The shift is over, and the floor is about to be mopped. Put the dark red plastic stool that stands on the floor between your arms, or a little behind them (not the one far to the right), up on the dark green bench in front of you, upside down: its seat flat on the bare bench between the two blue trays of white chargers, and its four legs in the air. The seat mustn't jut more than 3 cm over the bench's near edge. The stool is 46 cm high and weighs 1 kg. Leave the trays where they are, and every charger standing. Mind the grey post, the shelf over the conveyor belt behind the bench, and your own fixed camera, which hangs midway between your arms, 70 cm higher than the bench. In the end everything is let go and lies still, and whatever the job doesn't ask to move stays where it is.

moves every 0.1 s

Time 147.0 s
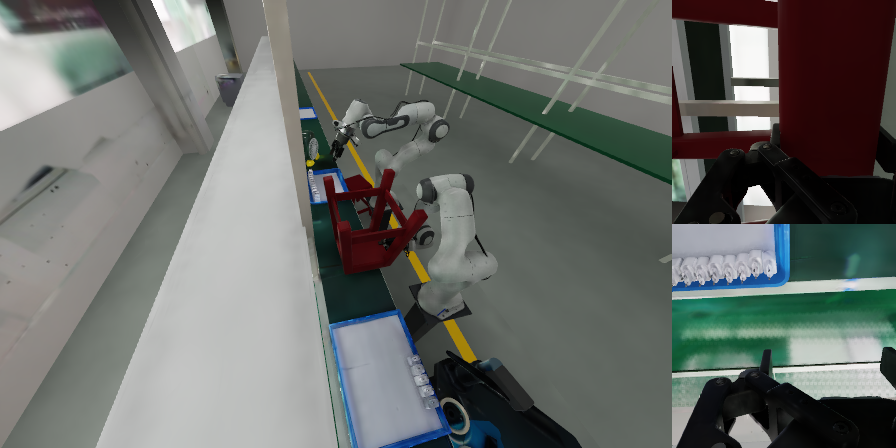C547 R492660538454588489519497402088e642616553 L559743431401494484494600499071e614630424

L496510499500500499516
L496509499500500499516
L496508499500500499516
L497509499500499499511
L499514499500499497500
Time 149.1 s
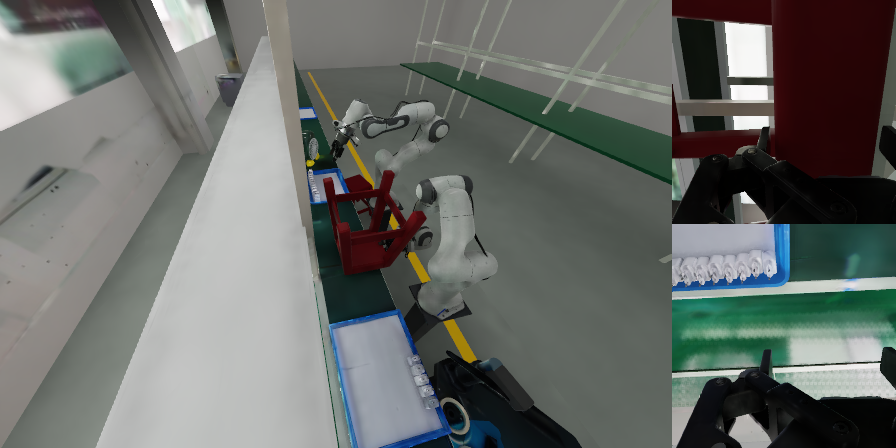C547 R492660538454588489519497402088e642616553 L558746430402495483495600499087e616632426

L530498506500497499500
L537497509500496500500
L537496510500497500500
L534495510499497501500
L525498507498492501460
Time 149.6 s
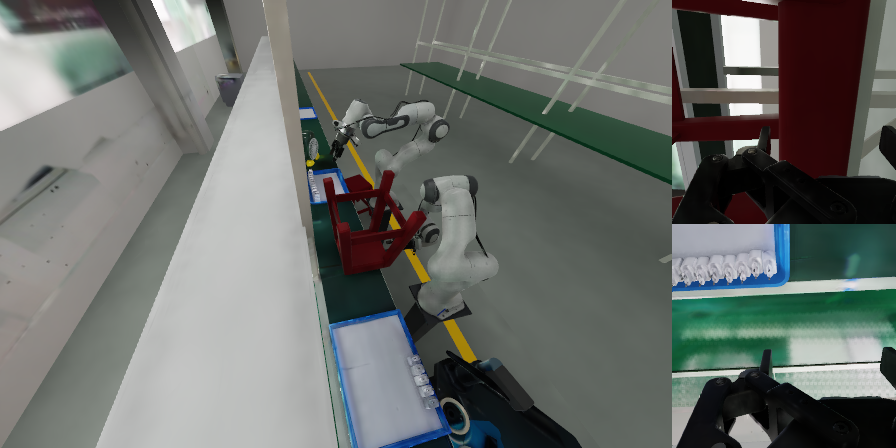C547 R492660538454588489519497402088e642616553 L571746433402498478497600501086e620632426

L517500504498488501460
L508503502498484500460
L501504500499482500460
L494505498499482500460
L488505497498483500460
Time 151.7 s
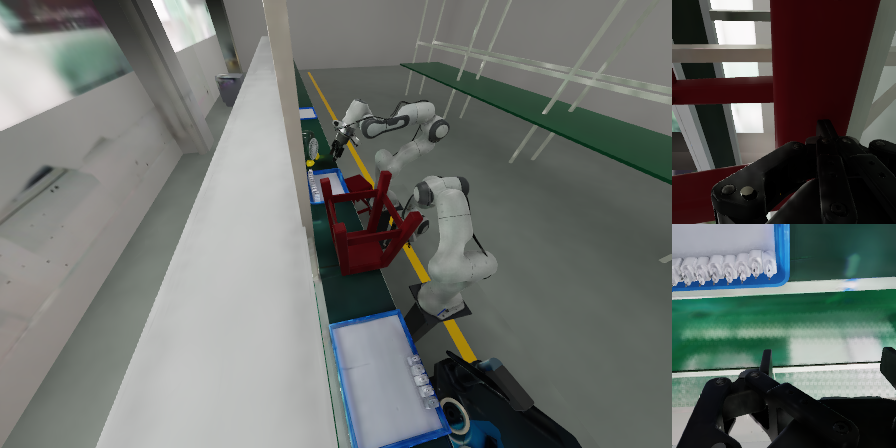C547 R492660538454588489519497402088e642616553 L566747431413500451499600501000e613635427

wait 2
L497497499
L494494498499501501500
L490491497
L487488496498502501500
L483486496498502501500
L480483496498503501500
L476482495498503501500
L471480494498503501500
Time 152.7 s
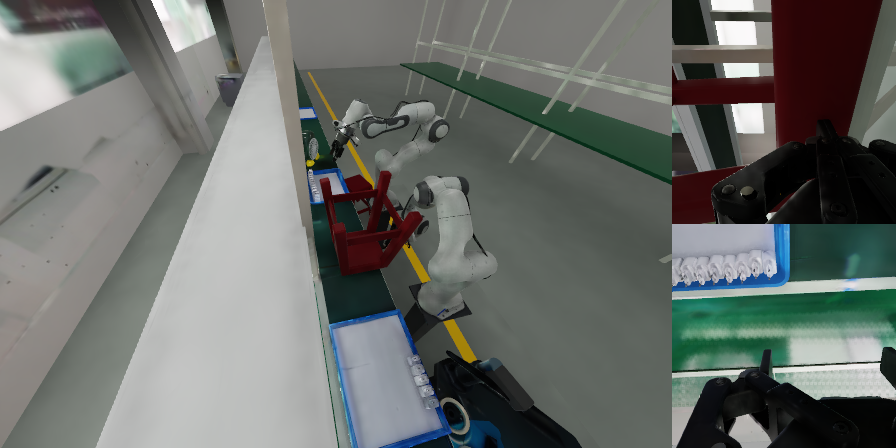C547 R492660538454588489519497402088e642616553 L565747431412500452499600501000e613635427

L468479494498503501500
L466480493498502501500
L465480493
L465481493
L481489496
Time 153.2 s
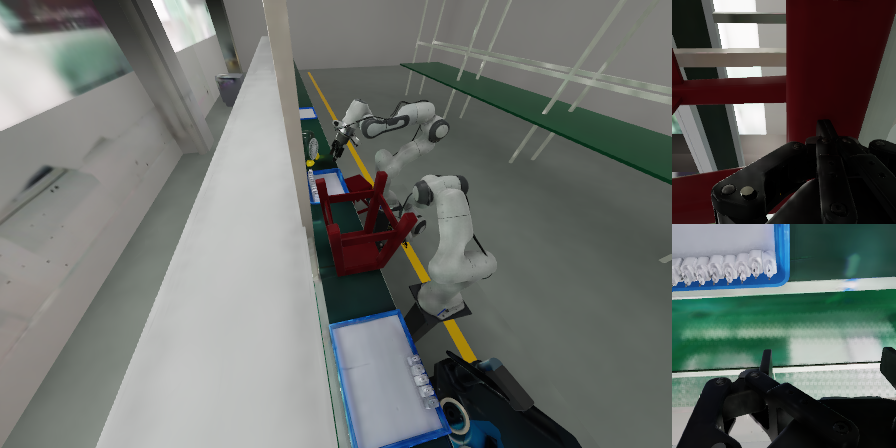C547 R492660538454588489519497402088e642616553 L559744430413499452499600500000e611633426

L497497500
L500498501499503500500
L500498501499503500500
L500498500499503500500
L499498500
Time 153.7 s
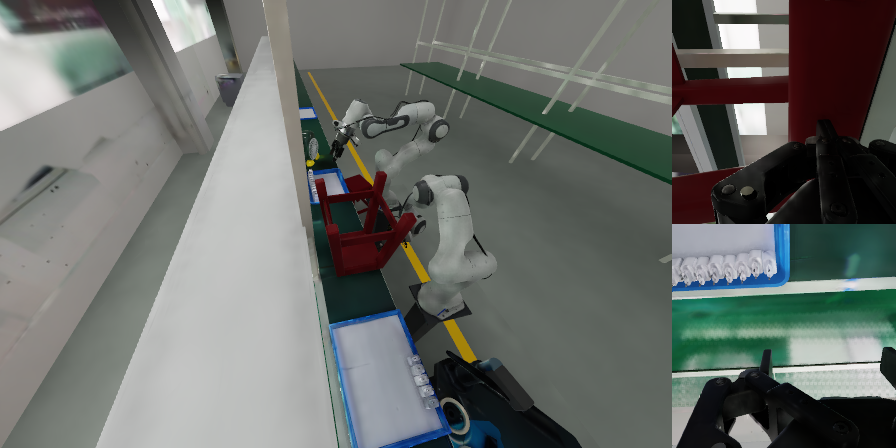C547 R492660538454588489519497402088e642616553 L560744430412499452498600500000e611632426

L498498499
L498498500
L498498501
L498498502
L499498502
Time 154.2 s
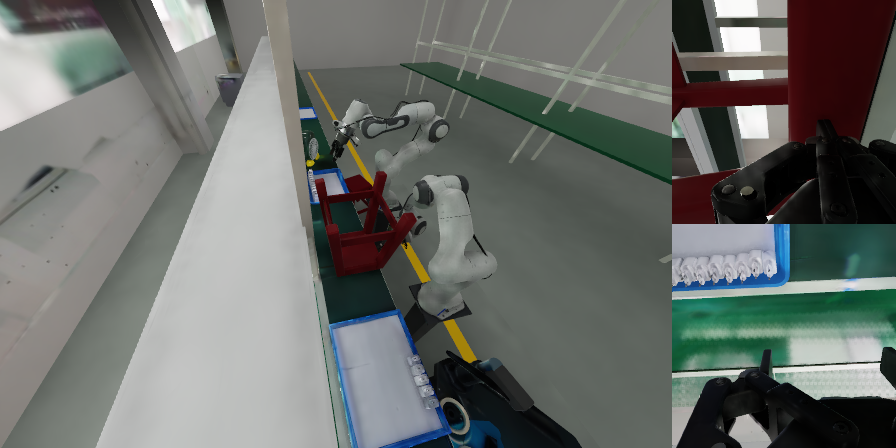C547 R492660538454588489519497402088e642616553 L559744430411498454498600499000e611632426

L499498501
L500498501
hold
hold
L508496502500500500540
L517495503500499500540
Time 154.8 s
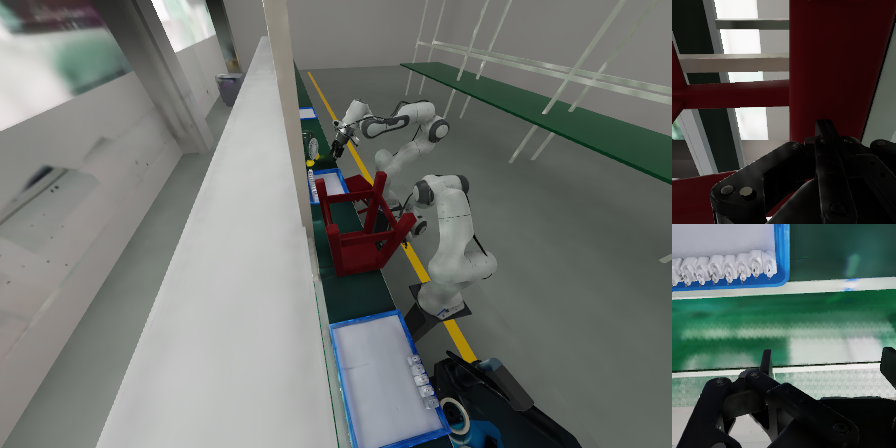C547 R492660538454588489519497402088e642616553 L560744431411498454499600499006e612632425

L532492506500499500540
L544488507499499501540
L551486508499498501540
L552486509499498502540
L543488507500497502540
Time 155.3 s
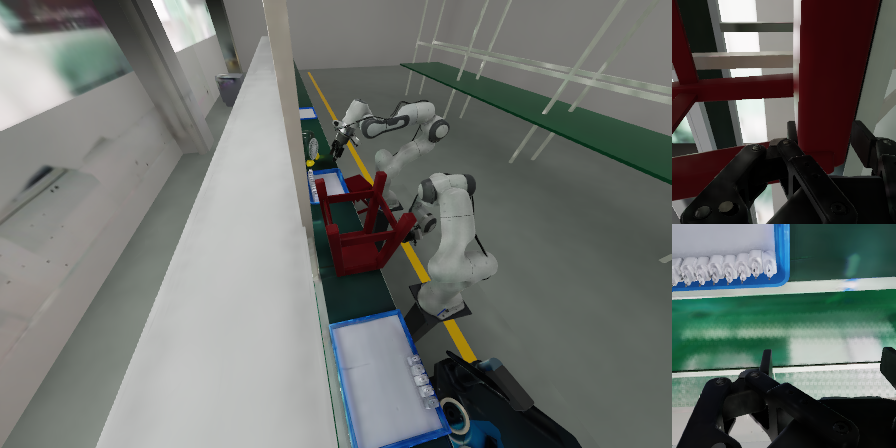C547 R492660538454588489519497402088e642616553 L574740434410499457500600499053e617630425

L534491505500497502539
L520494501500496502529
L511497499500495502520
L505498497499495501511
L504499496499495501500
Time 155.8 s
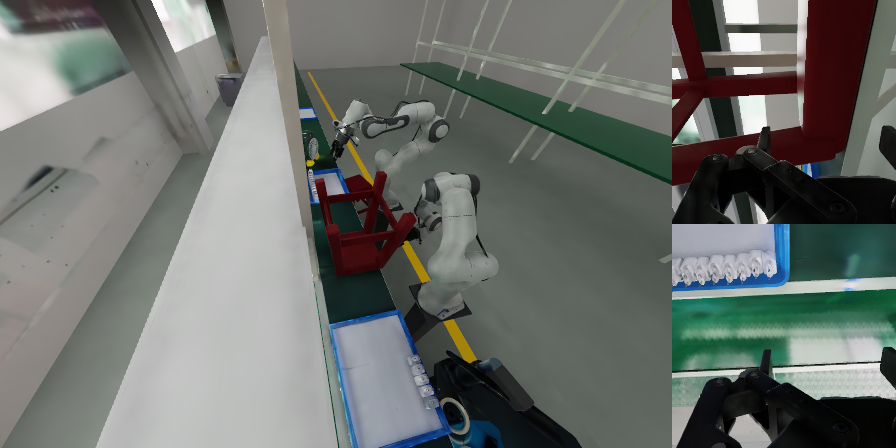C547 R492660538454588489519497402088e642616553 L580739436410499457499600500087e621630425

L503499496499495501500
L503499496499495501500
L503500498499496501500
L501502499
L500503499
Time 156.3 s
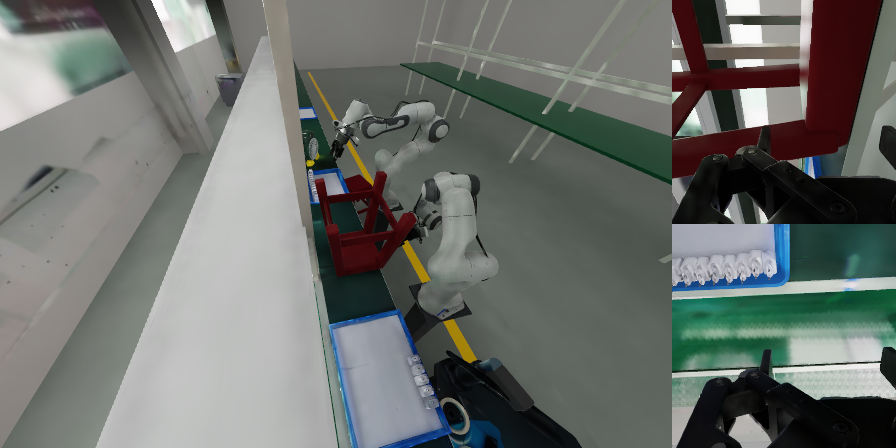C547 R492660538454588489519497402088e642616553 L581737435411498454498600500087e621630425

L500504499
L499503499
L499502500
hold
hold
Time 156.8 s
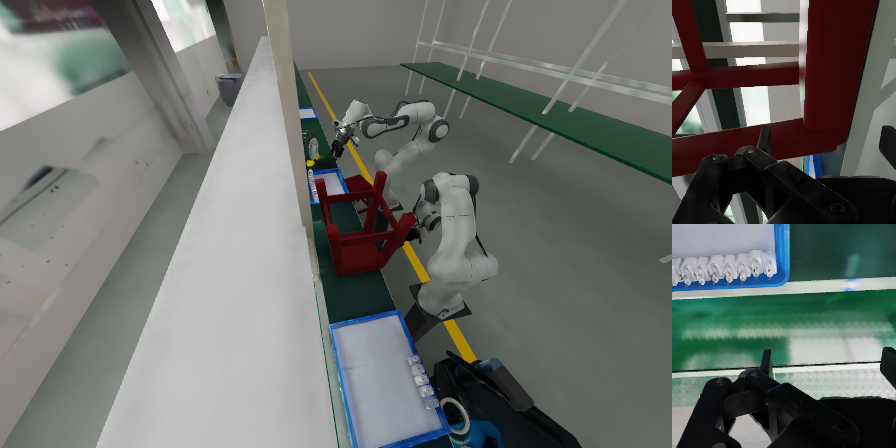C547 R492660538454588489519497402088e642616553 L581739434412498453498600498087e620632426

hold
hold
hold
hold
hold
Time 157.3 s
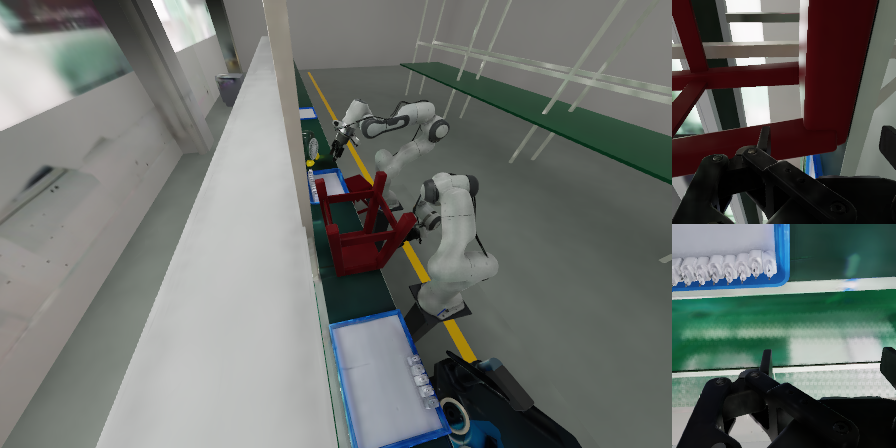C547 R492660538454588489519497402088e642616553 L581739434412498453498600498087e620632426

hold
hold
hold
hold
hold
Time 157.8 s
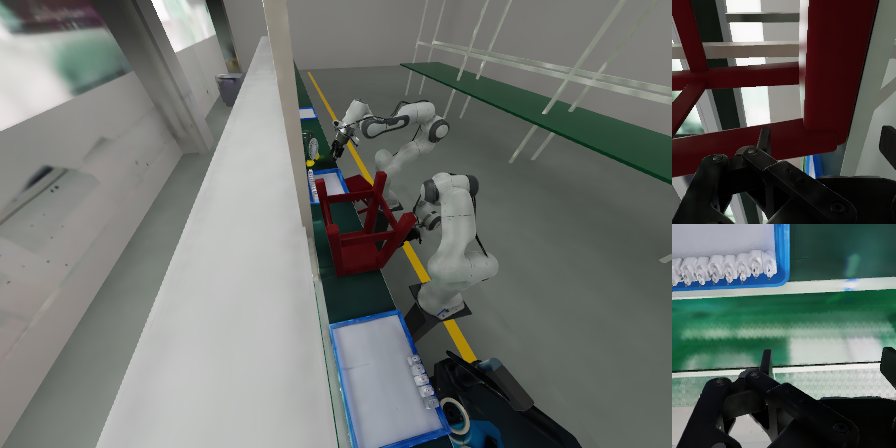C547 R492660538454588489519497402088e642616553 L581739434412498453498600498087e620632426

hold
hold
hold
hold
hold
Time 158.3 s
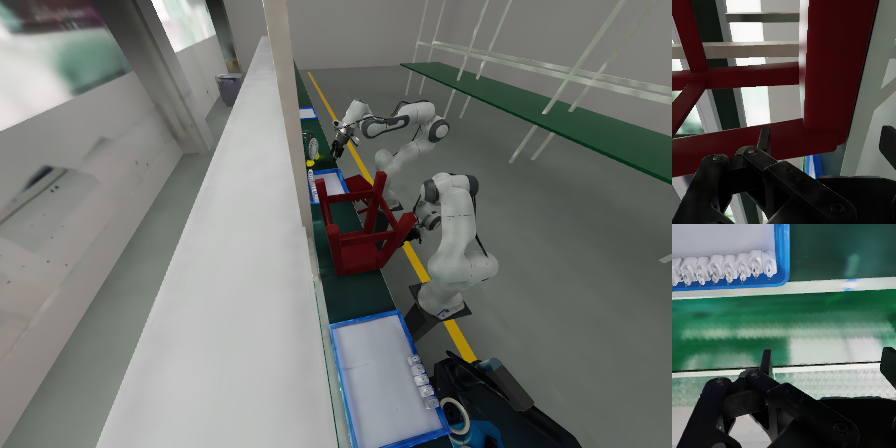C547 R492660538454588489519497402088e642616553 L581739434412498453498600498087e620632426

done
